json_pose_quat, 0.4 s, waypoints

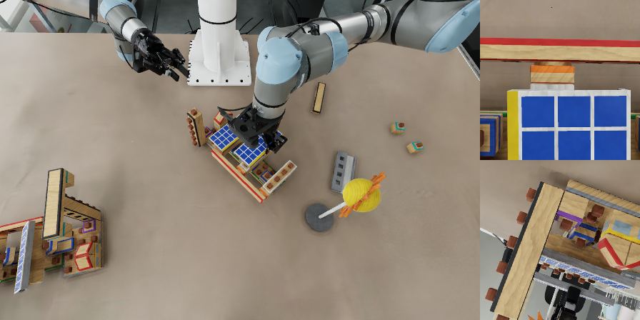R 248 -119 176, 67 70 -22, -73 60 -32, 43. L 473 114 120, 0 0 -100, -74 -67 0, 66. Camera 800 5 697, -43 7 -90, 6 100 5
{"right": {"position": [0.248, -0.119, 0.176], "rotation": [0.607, -0.420, 0.658, 0.148], "gripper": 0.043}, "left": {"position": [0.473, 0.114, 0.120], "rotation": [0.000, 0.913, -0.407, -0.002], "gripper": 0.066}}

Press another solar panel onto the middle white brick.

{"left": {"position": [0.481, 0.101, 0.107], "rotation": [0.000, 0.909, -0.417, -0.001], "gripper": 0.026}}
